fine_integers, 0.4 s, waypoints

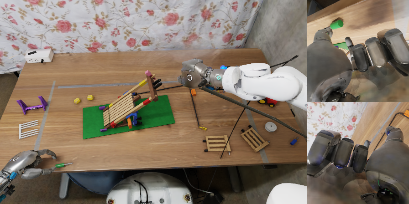R 555 -193 294, 75 -27 -60, -38 -92 -6, 46, tips -49 -137 241, -46 -192 242, -19 -147 138, 2 -149 134, 22 -157 126. L 330 393 38, 10 -52 -85, 98 20 -1, 33, tips -73 147 226, -72 189 227, -35 155 127, -17 158 124, 2 165 116. Camera 33 -8 896, 56 -3 -83, -6 -100 0
55510,-19254,29372,26446,-5655,13363,4595,-4938,-13668,24140,-4579,-19191,24188,-1858,-14749,13828,231,-14923,13373,2231,-15659,12603,32999,39330,3797,16913,20760,-4894,3264,-7333,14711,22631,-7234,18930,22655,-3512,15495,12730,-1666,15819,12368,164,16473,11630

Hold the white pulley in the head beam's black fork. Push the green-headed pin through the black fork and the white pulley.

53976,-22699,28374,27313,-8534,12458,6089,-5169,-13176,24185,-4814,-19767,24244,-1855,-14744,13834,225,-14934,13360,2225,-15670,12594,32333,40110,3478,16829,20719,-4881,3450,-7328,14723,22628,-7266,19001,22669,-3512,15496,12730,-1666,15819,12368,164,16473,11630
